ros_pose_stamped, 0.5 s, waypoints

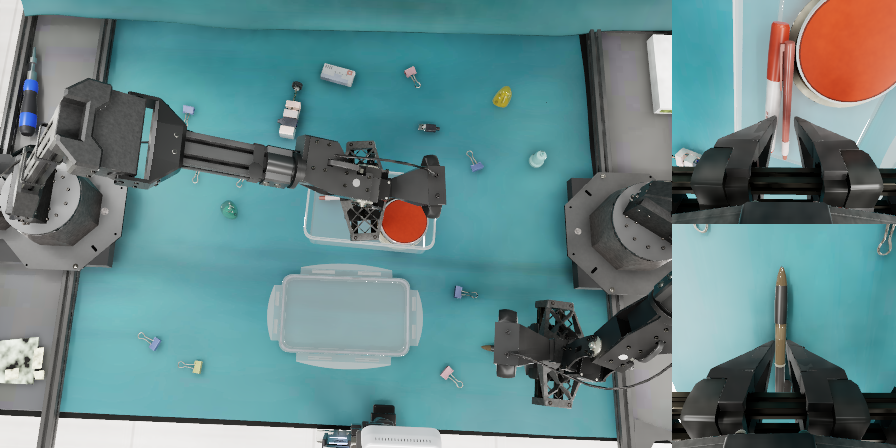R -199 -300 14, 1 20 -98, 100 -7 0, 10. L 45 -26 37, 23 -1 -97, -97 -9 -23, 17. Camera -237 -1 969, 24 1 -97, 4 -100 0
right_pose: {position: {x: -0.1990, y: -0.3002, z: 0.0140}, orientation: {x: -0.728, y: -0.678, z: -0.073, w: 0.068}}
right_gripper: {position: 0.0098}
left_pose: {position: {x: 0.0448, y: -0.0263, z: 0.0368}, orientation: {x: -0.732, y: 0.671, z: -0.089, w: 0.074}}
left_gripper: {position: 0.0169}

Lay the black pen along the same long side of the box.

right_pose: {position: {x: -0.1731, y: -0.2723, z: 0.0510}, orientation: {x: -0.726, y: -0.682, z: -0.077, w: 0.046}}
right_gripper: {position: 0.0000}
left_pose: {position: {x: 0.0728, y: -0.0227, z: 0.1090}, orientation: {x: -0.714, y: 0.694, z: -0.075, w: 0.059}}
left_gripper: {position: 0.0239}
